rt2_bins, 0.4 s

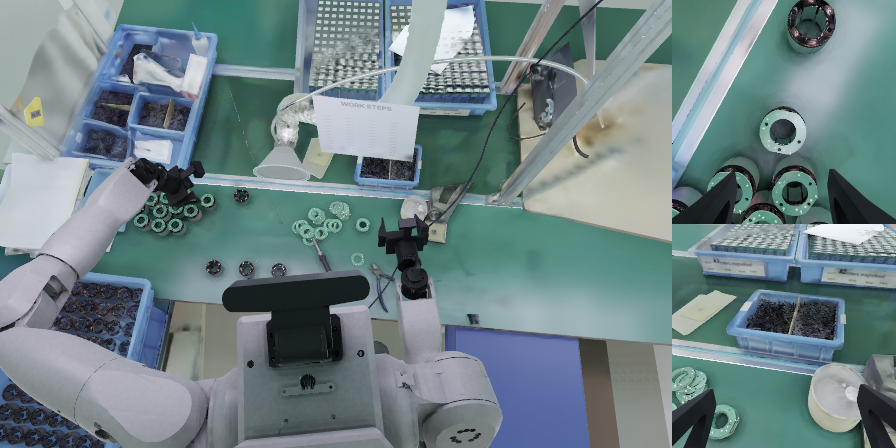R 452 -248 176, 94 0 -33, 1 -100 2, 89. L 618 351 119, 12 -35 -93, -94 -33 1, 55. Camera 39 -44 1306, 35 -2 -94, -9 -100 -1

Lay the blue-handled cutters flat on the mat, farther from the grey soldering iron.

0 128 128 128 128 128 128 2 122 147 152 128 128 128 96
